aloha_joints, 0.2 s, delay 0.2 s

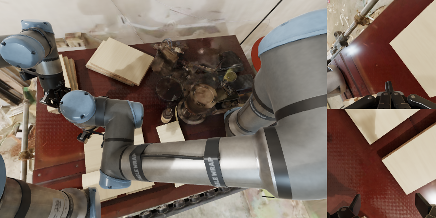R joints -13 -109 -110 -41 86 200, 286 174 89, 11 16 -98, -82 57 0, 88. L joints -89 -105 -107 -92 101 -61, 375 293 103, -56 18 -81, 67 -46 -58, 0. Camera 88 0 747, 31 -18 -93, -23 -97 11
[-1.546, -1.836, -1.873, -1.613, 1.765, -1.068, 0.00, -0.231, -1.903, -1.915, -0.715, 1.498, 3.497, 1.00]

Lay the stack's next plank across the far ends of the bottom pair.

[-1.487, -1.876, -1.805, -1.648, 1.740, -1.105, 0.00, -0.300, -1.952, -1.839, -0.731, 1.529, 3.327, 1.00]
